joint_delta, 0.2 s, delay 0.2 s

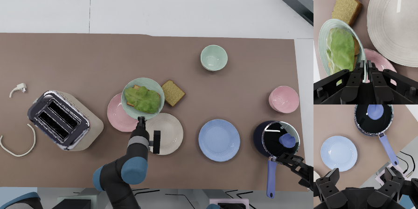R joints -205 -114 97 -73 -91 19, 329 -415 318, 0 -1 -100, -69 -73 1, 85. L joints -242 -70 125 -164 -59 35, 484 63 97, 59 0 -81, -81 2 -59, 6. Camera 441 5 875, 15 -1 -99, 2 -100 1

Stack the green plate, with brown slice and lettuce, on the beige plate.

L378439584473498501494
